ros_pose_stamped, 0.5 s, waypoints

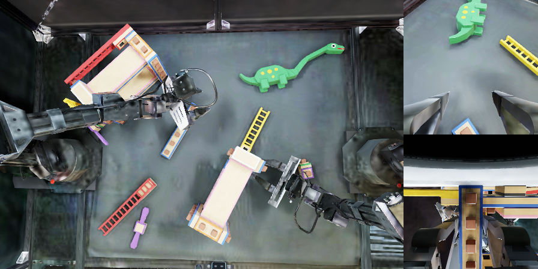R -16 -105 53, 46 87 -17, -89 47 0, 31. L 177 48 73, 23 -74 -63, -91 -39 12, 52. Camera -6 5 862, 10 6 -99, 0 -100 -6
right_pose: {position: {x: -0.0161, y: -0.1048, z: 0.0531}, orientation: {x: -0.395, y: 0.654, z: 0.333, w: 0.552}}
right_gripper: {position: 0.0308}
left_pose: {position: {x: 0.1769, y: 0.0482, z: 0.0726}, orientation: {x: 0.767, y: -0.476, z: 0.326, w: 0.280}}
left_gripper: {position: 0.0522}

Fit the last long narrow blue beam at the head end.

right_pose: {position: {x: -0.0162, y: -0.1051, z: 0.0530}, orientation: {x: -0.395, y: 0.655, z: 0.333, w: 0.552}}
right_gripper: {position: 0.0000}
left_pose: {position: {x: 0.1856, y: 0.0725, z: 0.0677}, orientation: {x: 0.881, y: -0.365, z: 0.240, w: 0.181}}
left_gripper: {position: 0.0533}
